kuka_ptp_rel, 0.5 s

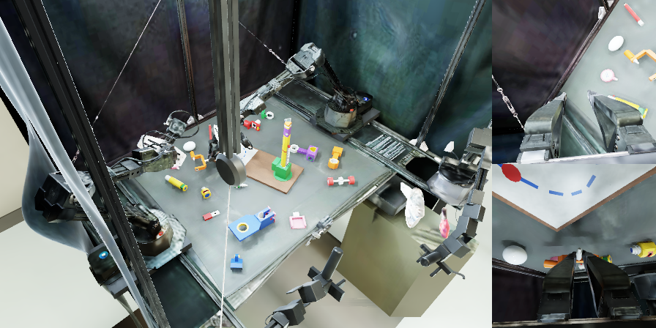R joints -15 36 -9 -8 33 -165, 167 111 50, 20 46 -87, -92 39 0, 7. L joints 10 -43 64 70 54 -58, 199 297 196, 82 -30 -49, -56 -60 -57, 31. Camera -682 661 1017, 54 -46 -71, -66 -75 0

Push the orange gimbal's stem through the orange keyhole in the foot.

R: PTP_REL {A1 0.00, A2 0.01, A3 0.03, A4 -0.01, A5 -0.06, A6 0.00}
R: GRIP(0.0)
L: GRIP(31.0)
